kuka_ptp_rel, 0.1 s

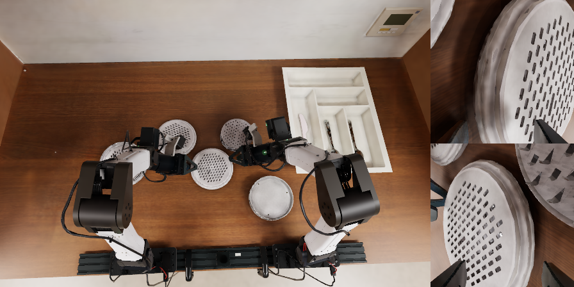R joints 13 107 51 -15 -47 7, 315 -52 51, 6 76 -65, 25 -64 -73, 47. L joints -5 107 48 -22 46 2, 294 106 27, 4 -73 -68, -17 -68 72, 41. Camera 35 45 931, 36 -3 -93, -3 -100 2

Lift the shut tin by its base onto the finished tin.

R: PTP_REL {A1 -0.08, A2 -0.05, A3 0.17, A4 -0.27, A5 -0.09, A6 -0.20}
R: GRIP(45.9)
L: PTP_REL {A1 -0.06, A2 0.01, A3 0.01, A4 0.07, A5 0.02, A6 -0.09}
L: GRIP(42.1)
